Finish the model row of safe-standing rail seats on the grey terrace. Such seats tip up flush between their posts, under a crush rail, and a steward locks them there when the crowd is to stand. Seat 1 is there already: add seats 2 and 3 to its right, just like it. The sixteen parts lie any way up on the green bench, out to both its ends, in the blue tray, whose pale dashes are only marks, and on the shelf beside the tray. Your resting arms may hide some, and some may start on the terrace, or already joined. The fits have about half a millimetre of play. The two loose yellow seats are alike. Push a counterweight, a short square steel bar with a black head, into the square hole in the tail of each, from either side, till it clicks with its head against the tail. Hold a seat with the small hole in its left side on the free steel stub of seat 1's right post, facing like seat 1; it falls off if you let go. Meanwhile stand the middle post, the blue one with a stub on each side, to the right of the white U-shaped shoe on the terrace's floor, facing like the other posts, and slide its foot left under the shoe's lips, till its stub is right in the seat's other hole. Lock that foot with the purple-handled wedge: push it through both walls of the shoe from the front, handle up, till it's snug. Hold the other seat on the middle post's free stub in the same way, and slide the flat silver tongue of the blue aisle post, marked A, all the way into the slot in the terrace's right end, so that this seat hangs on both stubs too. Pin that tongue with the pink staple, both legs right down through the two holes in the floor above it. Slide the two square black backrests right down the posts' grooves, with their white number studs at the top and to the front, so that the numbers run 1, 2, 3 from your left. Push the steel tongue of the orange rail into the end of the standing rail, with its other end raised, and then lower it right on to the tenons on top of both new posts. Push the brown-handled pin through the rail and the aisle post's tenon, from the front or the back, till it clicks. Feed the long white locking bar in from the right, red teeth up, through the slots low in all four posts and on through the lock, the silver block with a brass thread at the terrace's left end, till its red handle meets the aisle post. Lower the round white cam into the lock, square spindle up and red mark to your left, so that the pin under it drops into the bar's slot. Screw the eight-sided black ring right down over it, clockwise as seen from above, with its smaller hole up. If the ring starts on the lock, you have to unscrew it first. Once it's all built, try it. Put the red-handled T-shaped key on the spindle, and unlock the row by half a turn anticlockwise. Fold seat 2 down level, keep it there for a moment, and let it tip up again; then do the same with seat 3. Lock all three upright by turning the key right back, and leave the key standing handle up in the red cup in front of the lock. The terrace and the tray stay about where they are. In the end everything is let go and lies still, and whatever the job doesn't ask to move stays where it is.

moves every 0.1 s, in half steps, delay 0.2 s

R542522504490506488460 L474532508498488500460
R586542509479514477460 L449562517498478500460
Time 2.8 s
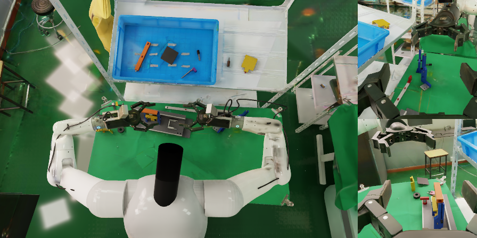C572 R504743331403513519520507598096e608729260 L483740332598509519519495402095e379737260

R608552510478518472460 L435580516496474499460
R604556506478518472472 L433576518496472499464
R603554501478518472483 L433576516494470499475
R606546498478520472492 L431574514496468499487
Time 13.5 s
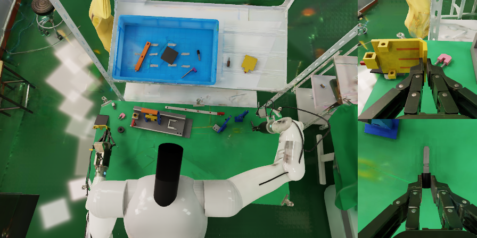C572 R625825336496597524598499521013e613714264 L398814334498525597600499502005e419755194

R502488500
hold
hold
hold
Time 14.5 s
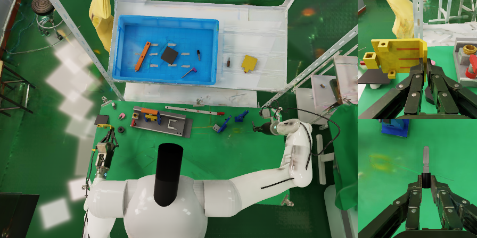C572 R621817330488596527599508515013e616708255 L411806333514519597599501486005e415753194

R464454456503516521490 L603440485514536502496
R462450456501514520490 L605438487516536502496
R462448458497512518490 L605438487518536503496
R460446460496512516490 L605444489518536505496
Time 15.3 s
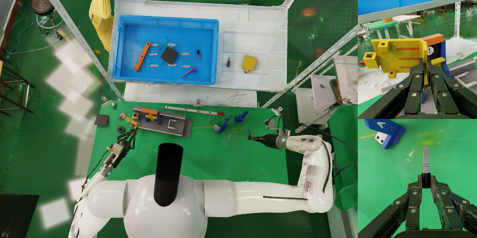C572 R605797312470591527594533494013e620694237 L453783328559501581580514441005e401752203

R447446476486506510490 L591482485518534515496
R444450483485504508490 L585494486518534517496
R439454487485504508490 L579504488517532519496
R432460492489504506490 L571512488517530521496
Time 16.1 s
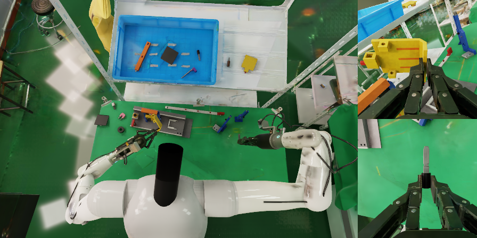C572 R586782304463591516589540479013e619694242 L480782324585503553547541422005e394756223

R407466514470500499490e475422612 L550540489517528523496
R409470517472500498490e467424610 L548542489517528525496
R418486518480496497490 L546544489515528524496
R424504511482498499490 L544546488515528522496
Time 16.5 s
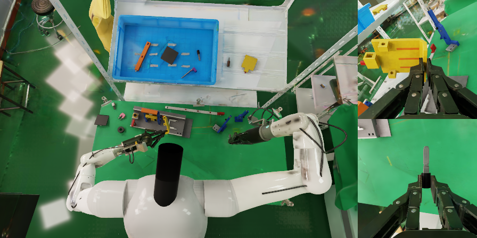C572 R568778306460592499588538471013e616685258 L492790321593513535521557421005e393757238

R422514510484498500490 L544546488515530522496
R422520508484498500490 L549542485515530520496
R424524507486496498490e451478573 L548538487515530520496
R424526505486496498490e447480571 L551536485515532520496
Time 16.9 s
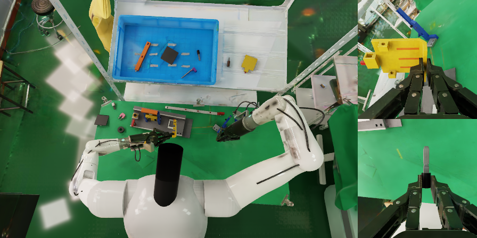C572 R553780308461591487588533467013e608679275 L500799319595526518495567426005e395757253

R424526505486498498490 L548534489515532519496
R425530503486498498490 L544534488515530519496
R445518502492498499490 L538538490515530522496
R465504505 L532542491515530522496
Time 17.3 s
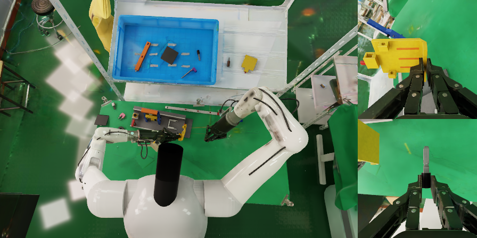C572 R540785308463590479589529465013e599678287 L508806317593537503473572436005e400756266

R475498506 L533524493510518514496
R471498506 L538508490503506505496
R475500504e484486510 L534502491
R477500505e485484508 L530504490
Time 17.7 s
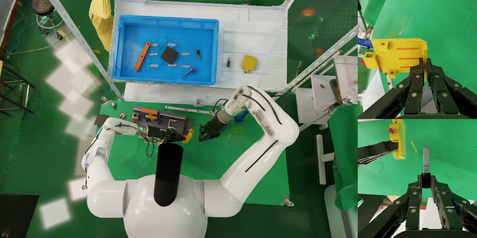C572 R533787309463590477590527465013e593678293 L516812316587548493456573448005e406755277

R483498504 L523502493
R487496504 L517500492
R493498503 L509502495
R495498503 L505502497
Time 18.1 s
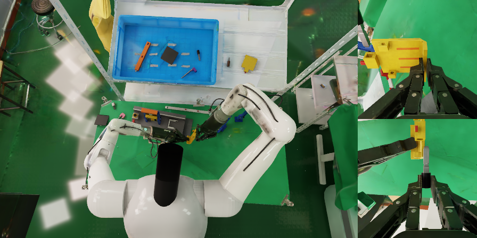C572 R530787309463590476590527465013e591676294 L520812315587548493456573448005e408756277

L502502498
L502502498
L502502498
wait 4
R500502502
R499504504500502502490
R499506504
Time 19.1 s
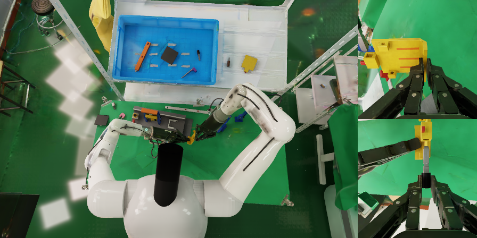C572 R529787310463590477590528465013e591676295 L521812314587548492455573448005e408756277

R500508502500504502490
R500504502
R500502498
hold
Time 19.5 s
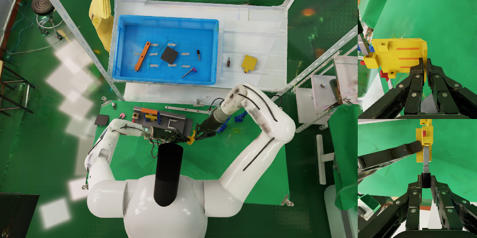C572 R529787311462590478589529463013e591677294 L521812314587548492455573448005e408756277

hold
R502502498
R504502501
R504502503
R502502502
R499504504
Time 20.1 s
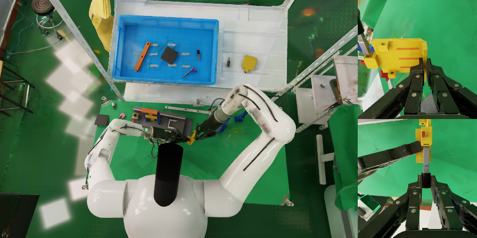C572 R529788311461590478588529463013e592677294 L521812314587548492455573448005e408756277

R499506506e486498510
R501508508e486500512
R502508510
R502510510
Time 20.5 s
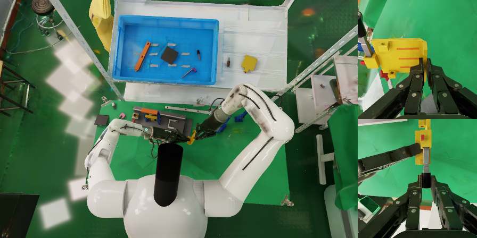C572 R529789312461589477588529463013e591678295 L521812314587548492455573448005e408756277

R502510510
R501508508
R501508508
R502510510
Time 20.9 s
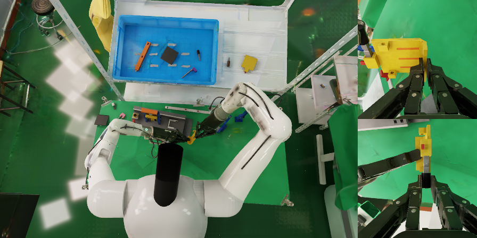C572 R530790314461589478588529463013e589679297 L521812314587548492455573448005e408756277

R502510510
R502508510e482502513
R502510510e482502513
R502508510
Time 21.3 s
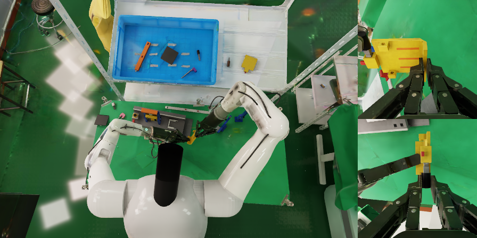C572 R530792316461589477588529463013e588680298 L521812314587548492455572448005e408756277

R502508510
R502510510
R502510510
R501506504
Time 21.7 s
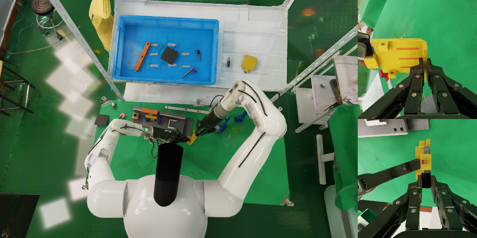C572 R530794318461589478588529463013e586680299 L521812314587548492455572448005e408756277

R502502502
R500500500
hold
hold
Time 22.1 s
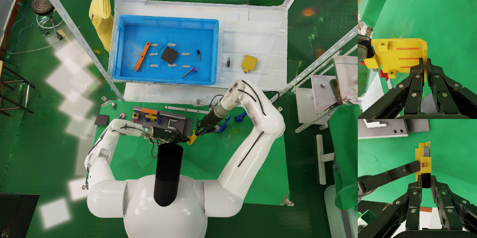C572 R530794319461589477588529463013e585681300 L520812314587548492455572448005e408756277

hold
hold
R500500500500500500514
R500500500500500500512
R500500500500500500510
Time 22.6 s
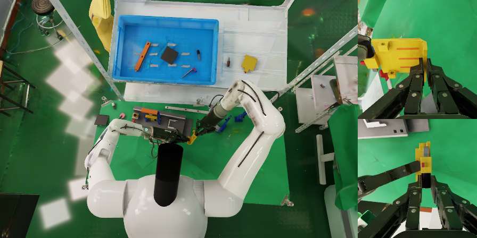C572 R530794318461589477588529463014e585681300 L521812314587548492455572447005e408756277

L498504500
L498504500
L498504500
hold
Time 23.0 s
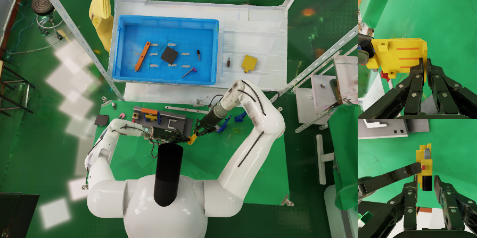C572 R530794319461589477588529463024e585681300 L521812314587548492455573448005e408756277

R504494501
R506488503
R509478507
R511470510
R511468510
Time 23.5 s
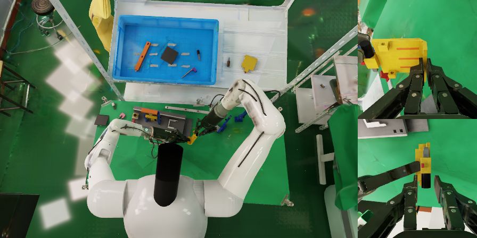C572 R532792319462589477588528463024e585680300 L521812314587548492455573448005e408756276

R511468510
R505480507
R499492504
hold
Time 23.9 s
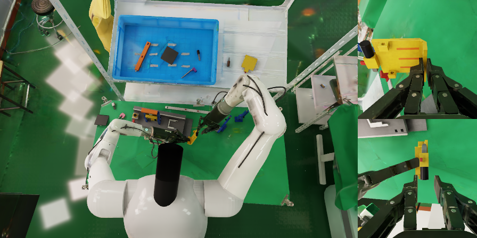C572 R534787321462590477588529463024e585678300 L521812314587548492455573448005e408756276

hold
hold
R523504506517482511520 L490494497481486491496
R549512511535466521520 L481486495460474482496
R573516501541468524513 L478482499453470479496
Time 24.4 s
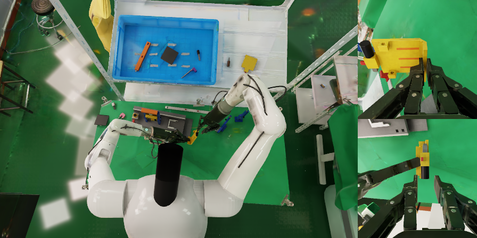C572 R534787321461589478589531467027e587679298 L521812314588547493457572445005e408757276

R575516485539468524500 L485474504455470477496
R577510473539470520500 L487470508455470477496
R575504469542474518500 L486472510455470477496
R573496475546474515500 L486470512457472475496
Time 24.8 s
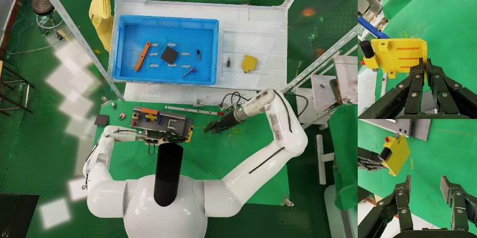C572 R549789319448585493585552509043e606684279 L517807315595530501485551415005e406760267

R570492480547476509500 L486474512455472475496
R568490494548474501500 L484474512456472473496
R568492504549470495500 L484476512457474473496
R566496518549466485500 L484478512456474473496
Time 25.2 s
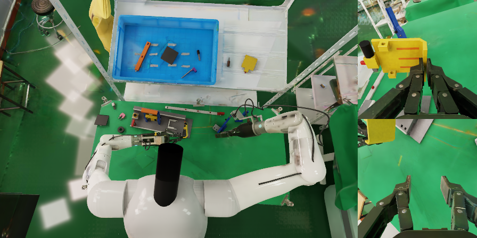C572 R561788315442581509576550541043e616689259 L514802317598517512508525404005e406762259

R565502524546464479500 L486476514458474471496
R559508535541460472500 L483482516458474471496
R559514539535460467500 L481482517456474471496
R552514542530456464500 L481486519458474471496
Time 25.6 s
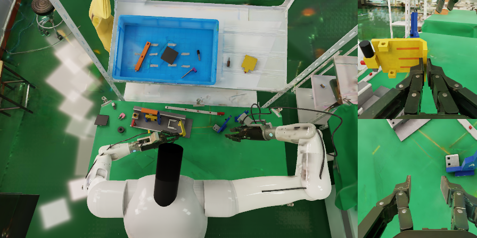C572 R574787319447582521564522574043e619691248 L510799320596505527528491404005e407765249

R548516542526454463500 L481486519460474470496
R540514542521452465500 L481486519460476470496
R538516540519450465500 L481488521460476468496e512502449
R532510543519448465500 L480490523460476468496
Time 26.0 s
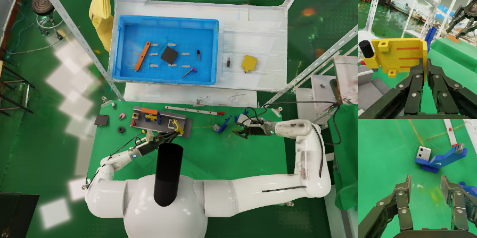C572 R586791328463590524532488594043e618690252 L505796324588496546539451422005e409767237

R526508540518446464500 L481492519459476465496
R520504539515444466500 L481492519461476466496
R517502537513442466500 L479494521461476464496
R511498534513440468500 L478496523463476464496
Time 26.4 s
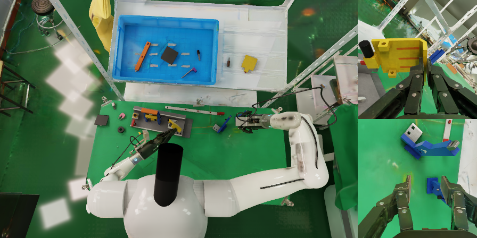C572 R592793336477594524488473595043e616688259 L501795329577493563535422448005e413767226

R507494531513438470500 L476500523463476464496
R508490527510436471500 L477502521463476464496
R506486525510434471500 L477504521463476464496
R509482524512434474500e496504514 L477506521465478466496e516490464
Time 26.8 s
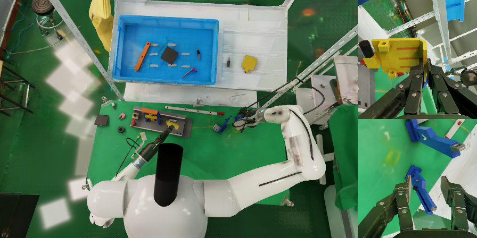C572 R593792342486596524446472580043e614686264 L496795333565494575521406473005e417767217

R511480520512434475500e499508508 L476508523469478467496e513490470
R522484517510436473500 L483508522483488479496
R532486519512438474500 L486508524495496493496
R541492522512448475500 L486504526
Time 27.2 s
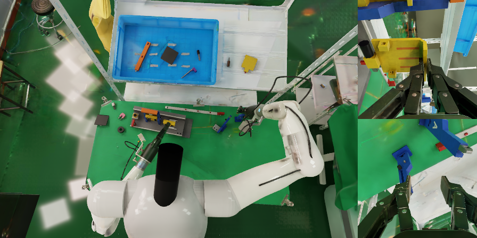C572 R596788347493596528408483535043e614686267 L491798338552499586500400499005e420765210

R551498524511460477500 L487504522
R542502518509472483500 L490502515
R529504510506482489500 L494498511e483502520
R516504504503490494500 L499496506e484500514
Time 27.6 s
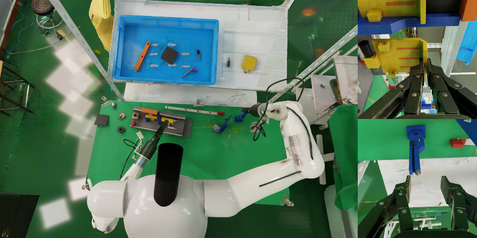C572 R604787351498594534400497502043e614687266 L488800342551500586500400500005e420766213

R506502499 L499496504
L502494502
L502494502
L502494500
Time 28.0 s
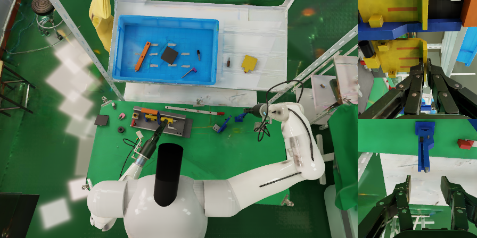C572 R606787352499594535400500497043e614687265 L488800343551500586500400500005e418766215

L502496500
L502496500
hold
hold
hold
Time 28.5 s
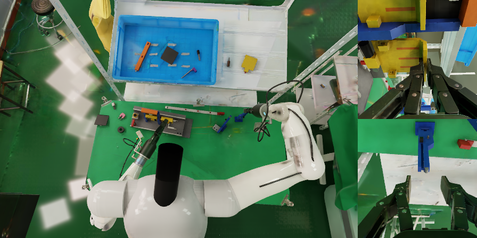C572 R606787352499594535400500497043e615687264 L488799343551499586500400499005e418767215

L500502502498502500496
L499506504
L499506504
L500504500
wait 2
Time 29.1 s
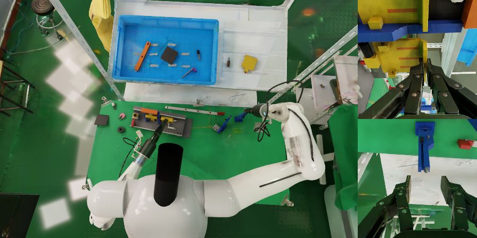C572 R606787352499594535400500497043e615687264 L488800343552500585500400500005e417767216

L498502500498500500496
hold
L496504499
L494504499
L492502501
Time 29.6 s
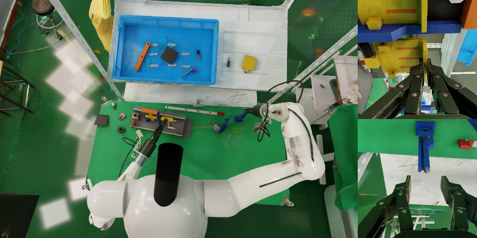C572 R606787352499594535400500497043e615687264 L488800343552500585500400500005e416766216

L492500501
L490500500
L490500502e481496507
L487500504e478494509
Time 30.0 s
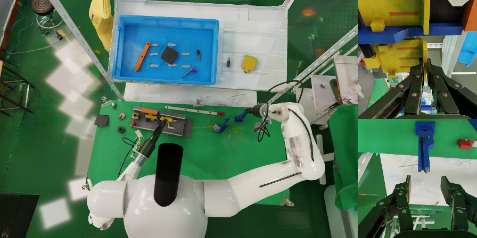C572 R606787352499594535400500497043e615687264 L487800343552500585500400500005e416766216

L490498502
L494500501
hold
hold
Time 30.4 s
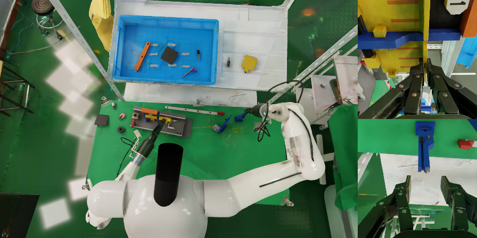C572 R606787352499594535400500497043e615688265 L485800344552500585500400501005e413765217

hold
R502518502498504500500
R504538503
R502528500
R504524503
R503526507500502500500
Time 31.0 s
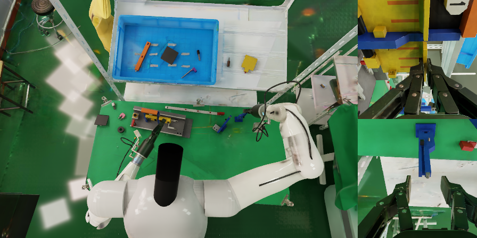C572 R606792352500594534400500499043e614689266 L485800344552500585500400501005e413765217

R500530502
R500516502
R500512502
R499514504
